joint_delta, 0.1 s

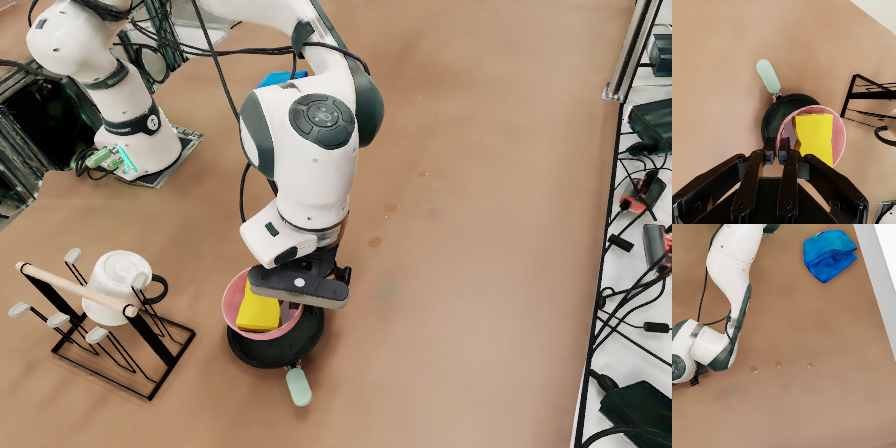R joints 14 47 -48 -91 26 114 36, 577 -288 86, -23 -6 -97, -93 -28 24, 4. Camera 867 -608 730, -35 56 -75, 91 41 -13

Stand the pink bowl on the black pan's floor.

R487514502539500480516496
